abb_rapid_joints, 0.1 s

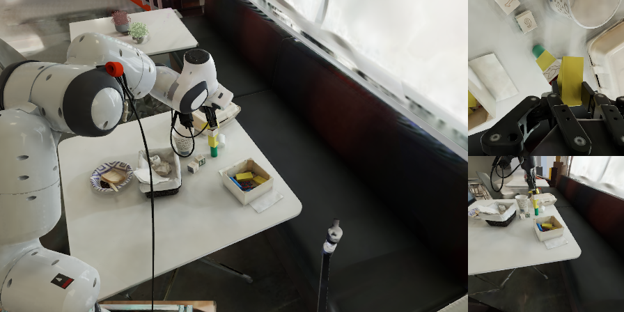R joints -15 27 -9 -105 16 150 39, 670 -280 175, 33 -6 -94, 91 27 30, 33. Camera -242 -365 904, 71 0 -70, 1 -100 0
MoveAbsJ [-15.4,26.8,-8.6,-105.2,16.3,150.1,38.9], vmax, fine, tool0;
g_MoveTo 32.7;

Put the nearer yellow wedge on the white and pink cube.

MoveAbsJ [-14.5,26.7,-9.4,-106.1,15.0,150.9,39.6], vmax, fine, tool0;
g_MoveTo 0.1;
